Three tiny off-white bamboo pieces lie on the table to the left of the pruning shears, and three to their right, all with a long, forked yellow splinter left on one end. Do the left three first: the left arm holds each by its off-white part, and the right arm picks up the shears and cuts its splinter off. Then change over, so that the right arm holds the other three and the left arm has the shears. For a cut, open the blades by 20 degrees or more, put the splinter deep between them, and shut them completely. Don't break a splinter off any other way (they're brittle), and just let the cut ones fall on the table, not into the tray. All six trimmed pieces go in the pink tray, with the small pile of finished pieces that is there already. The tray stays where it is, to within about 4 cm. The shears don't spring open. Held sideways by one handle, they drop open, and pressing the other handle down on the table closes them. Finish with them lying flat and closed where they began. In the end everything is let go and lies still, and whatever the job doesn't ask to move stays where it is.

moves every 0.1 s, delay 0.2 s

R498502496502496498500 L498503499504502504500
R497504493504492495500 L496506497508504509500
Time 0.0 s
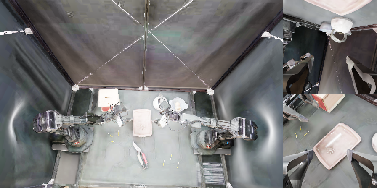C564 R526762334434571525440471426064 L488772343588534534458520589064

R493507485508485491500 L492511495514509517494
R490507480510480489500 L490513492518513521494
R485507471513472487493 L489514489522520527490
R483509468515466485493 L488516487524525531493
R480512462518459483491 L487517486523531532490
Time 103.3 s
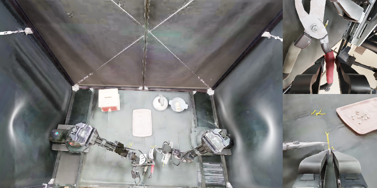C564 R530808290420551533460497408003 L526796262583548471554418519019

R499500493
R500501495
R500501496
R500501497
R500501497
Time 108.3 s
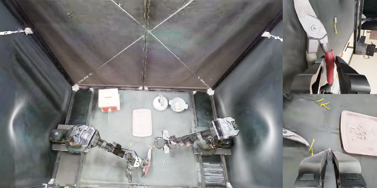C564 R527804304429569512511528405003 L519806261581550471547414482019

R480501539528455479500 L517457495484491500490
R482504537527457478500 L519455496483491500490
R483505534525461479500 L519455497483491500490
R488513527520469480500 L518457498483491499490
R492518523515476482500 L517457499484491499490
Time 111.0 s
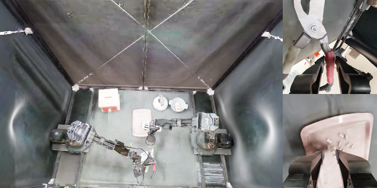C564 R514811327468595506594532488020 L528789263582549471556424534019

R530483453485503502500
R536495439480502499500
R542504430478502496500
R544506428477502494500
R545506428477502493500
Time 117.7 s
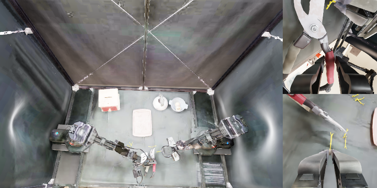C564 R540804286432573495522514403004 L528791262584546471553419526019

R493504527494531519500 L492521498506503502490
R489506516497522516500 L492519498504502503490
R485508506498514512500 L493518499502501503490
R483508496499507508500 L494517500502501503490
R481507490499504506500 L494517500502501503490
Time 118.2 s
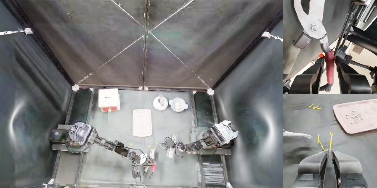C564 R536806297421556525471503404004 L527792262584546471552417520019

R488503490500501504500 L494517500502501503490
R494500492 L495513500
R498498494 L497508499
R498497495 L499504499
R499497494
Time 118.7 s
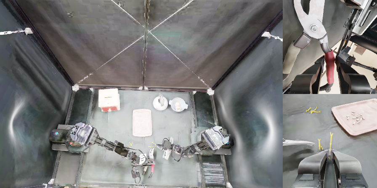C564 R531809296420552530466501406004 L526795262583548471554418519019

R499497495
R499497495
R499498497
hold
hold
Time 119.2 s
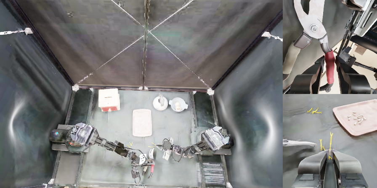C564 R531809295419551529466500406004 L526796262583548471554418519019

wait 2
R501500500500499499500
R502501499500497498500
R501501495500497498500
R499501492
R497501488
R495500484501498499500
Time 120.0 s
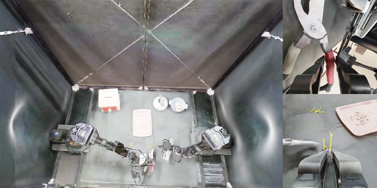C564 R531809294419552527468500405004 L526796262582548471555418518019

R495502484501498498500
R495502486
R496502489
R497502492
R499503495
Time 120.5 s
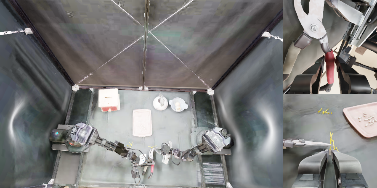C564 R529808288419552526470500405004 L526796262582548471555418518019

R500503497
R500503498
R500502499
R500502499
R500502499
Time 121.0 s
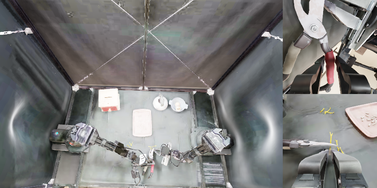C564 R528808286419552526469500405004 L526796262582548471555418518019

R500502499
R501502499
hold
hold
hold
hold
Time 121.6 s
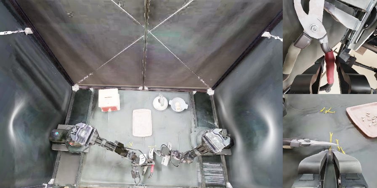C564 R528808286419553526470501405004 L526796262582549471555418518019

L499501502502501499490
L499500503504502498490
L497503502506503498490
L495507502507504498490
L494507500508505497490
L494509500510505497490
L493509499511506496490
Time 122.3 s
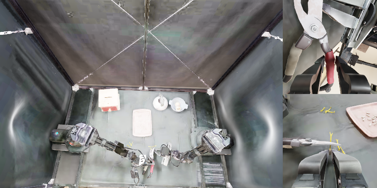C564 R528808286419553526470501405004 L526797262583548471552415509019

L494508499512507496490
L493509500511506496490
L492512502510505497490
L490515503507504498490
L490517503505503498490
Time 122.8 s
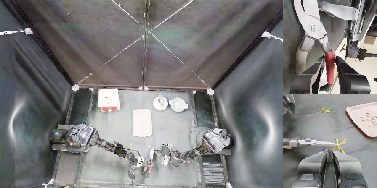C564 R528808286419553526470501405004 L524800261583548471547412489019

L490516502504502499490
L491514502504502499490
L492511501504503499490
L493510500504503499490
L494508500503502500490
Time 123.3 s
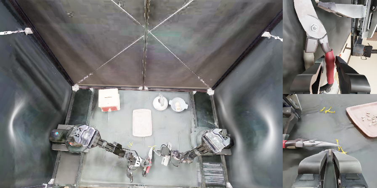C564 R528808286419553526470501405004 L521805262583547471543412481019

L495507501
L495506501
L495506501
L495506501
L495506501
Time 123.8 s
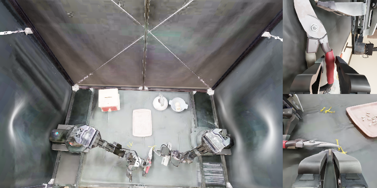C564 R528808286419553526470501405003 L521805261584546471541412477019

L496504501
L497504500
L497503500
L498503500
L498503500
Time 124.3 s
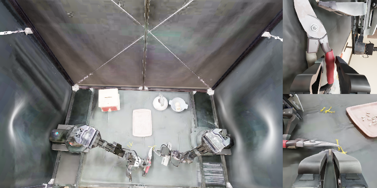C564 R528808286419553526470501405003 L520806262584546471541412477019

R505498504499499499500 L498502500
R510494509498498498500 L498502500
R513492521495498495500 L498502500
R512491531493498494500 L498502500
R501493542492498491500 L499502499501500505490
R492496546492497488500 L500503499502499509490
R485499552494495485500 L501505500504499513490
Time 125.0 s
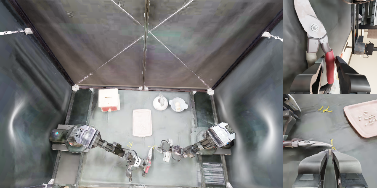C564 R530805291421559519474496403003 L520806262583547471541412477019

R478497553497491483500 L502505500504499514490
R475495554502487481500 L501505501505498517490
R474494554506484479500 L500505503505498518490
R478498548509483478500 L498506505506497520490
R482502545512484478500 L498506507506497521490
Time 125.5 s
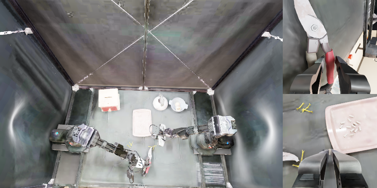C564 R522805313437577506486497401003 L520807261573564475558423472019

R486508535510487480500 L498506509507497523490
R490514529508490482500 L498507509507497524490
R493516521505493486500 L498507511507496524490
R495516516503496489500 L498507514508496525490
R497509510502498494518 L498506517507494524490
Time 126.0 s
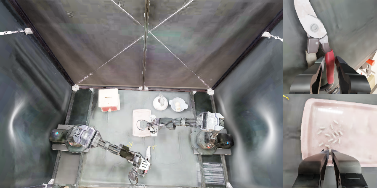C564 R516809328463593507509511401003 L518810262548586485580450467019

R497502506501500498518 L498505519506492522490
R498498504500501500512 L497503521503486519490
R498497504 L496502522502481517490
R498489503 L497497522500476512490
R498481503 L496493522499473507490
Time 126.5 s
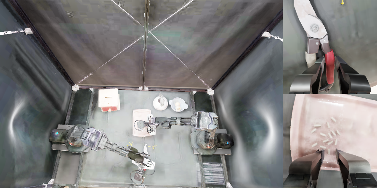C564 R515812331470595508514513402020 L514814267517599497595483475019

R501467502 L497492522500473505490
R502455502500501503500 L498489520500474504490
R518453497501501506500 L499490518500477503490
R534456493501501507500 L501488515500479501490
R549464490502501509500 L503490511500482501490
